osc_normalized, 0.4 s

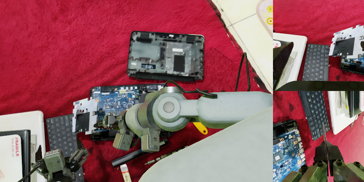R 309 91 148, 31 64 -70, 32 63 71, 3. L 302 198 226, 80 -14 -58, -16 -99 1, 101. Camera 101 56 1192, 23 -11 -97, -43 -90 0

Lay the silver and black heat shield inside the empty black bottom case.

[0.152, -0.323, -0.001, -0.008, -0.011, -0.055, 1.00, 0.000, 0.000, 0.000, 0.000, 0.000, 0.000, -1.00]
